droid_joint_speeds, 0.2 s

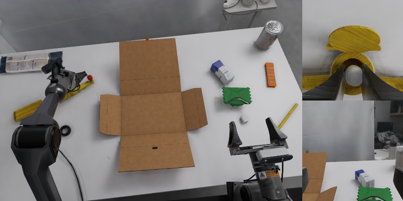R joints 15 -1 -1 4 6 -2, 188 -299 233, 100 0 4, 0 -100 -6, 105. L joints -5 123 -92 21 41 -48, 511 310 46, 41 22 -89, 48 -87 0, 16. Camera -2 3 875, 43 -3 -90, -12 -99 -3

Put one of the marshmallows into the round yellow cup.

[0.00, 0.00, 0.00, 0.00, 0.00, 0.00, 0.00, 0.00, 0.00, 0.00, 0.01, 0.01, 0.00, 0.47]
